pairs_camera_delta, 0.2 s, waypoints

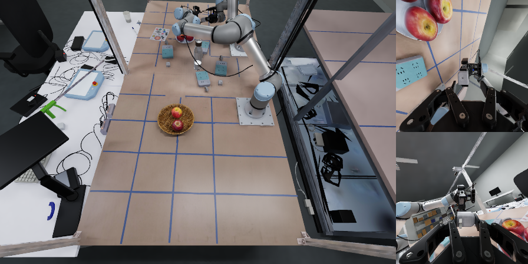R 52 -997 1503, -60 48 -64, -79 -23 57, 46. L 26 -986 1458, 54 -41 74, -4 -89 -46, 68. Camera 1024, 4 -49 -87

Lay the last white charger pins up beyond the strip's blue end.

R: position x=+4 y=+5 z=+21 rotation rx=+8.2 ry=+13.0 rz=-2.7 grip=-40 | L: position x=-1 y=-2 z=-5 rotation rx=+0.2 ry=-0.2 rz=+0.1
